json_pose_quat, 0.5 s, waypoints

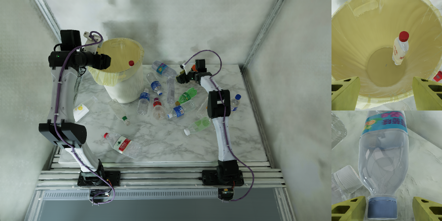R 644 -120 43, 49 70 -52, 79 -61 -7, 49. L 457 266 372, 71 -28 -64, -37 -93 0, 54. Camera -168 -10 963, 51 -2 -86, -1 -100 1
{"right": {"position": [0.644, -0.120, 0.043], "rotation": [0.241, -0.790, -0.371, -0.424], "gripper": 0.049}, "left": {"position": [0.457, 0.266, 0.372], "rotation": [0.078, 0.890, -0.173, 0.415], "gripper": 0.054}}

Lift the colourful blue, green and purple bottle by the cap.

{"right": {"position": [0.642, -0.117, 0.032], "rotation": [0.244, -0.797, -0.368, -0.412], "gripper": 0.048}}
